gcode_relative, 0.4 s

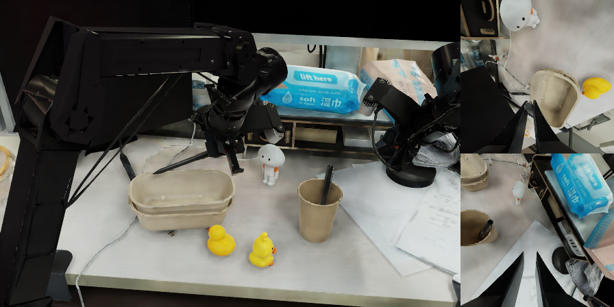R 387 -215 147, 50 43 -75, 82 -50 27, 16. L 377 77 136, 42 22 -88, -84 -29 -47, 10. Camera -342 14 610, 83 4 -55, 5 -100 0

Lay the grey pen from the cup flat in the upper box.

T1 G91 G1 X0.0 Y0.0 Z0.0 A0.0 B0.0 C0.0 S14.3
T2 G91 G1 X2.4 Y3.8 Z-29.0 A5.7 B2.2 C3.5 S0.0
